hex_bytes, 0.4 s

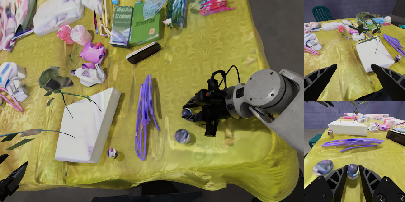R -172 685 237, -87 48 10, 12 1 99, 25. L -641 562 112, 27 59 76, 94 0 -33, 82. Camera 704, -35 86 36, 93 37 0

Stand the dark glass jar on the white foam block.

B4677697C6837FC8BDD49800800800800800800000
